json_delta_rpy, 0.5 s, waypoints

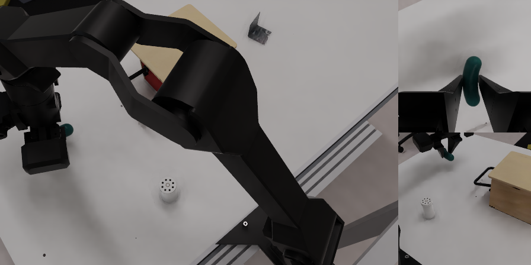R 414 198 57, 11 16 -98, 92 -40 4, 22. Camera 52 168 577, 34 -30 -89, -64 -77 1

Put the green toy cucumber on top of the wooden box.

{"arm": {"position": {"x": -11.9, "y": -173.6, "z": 71.1}, "rotation": {"roll": -0.3, "pitch": 0.0, "yaw": -30.9}, "grip": 0.14}}
